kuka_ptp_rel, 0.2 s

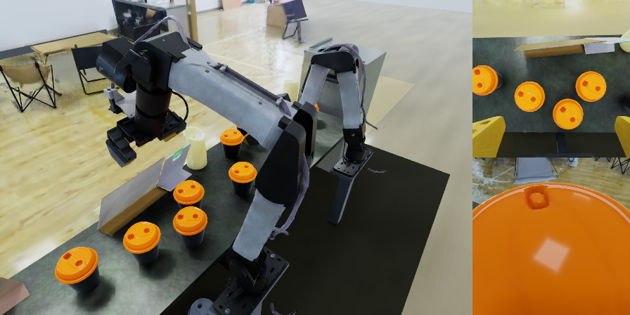R joints 12 109 30 52 -14 -8, 401 -185 34, 79 41 -45, 46 -89 0, 93. L joints 12 76 96 -85 8 10, 269 346 309, 45 -3 -89, 0 -100 3, 94. Camera -196 606 663, 51 -61 -61, -77 -64 0

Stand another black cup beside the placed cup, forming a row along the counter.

R: PTP_REL {A1 -0.38, A2 -2.05, A3 -1.22, A4 -0.76, A5 -0.34, A6 -0.17}
R: GRIP(94.0)
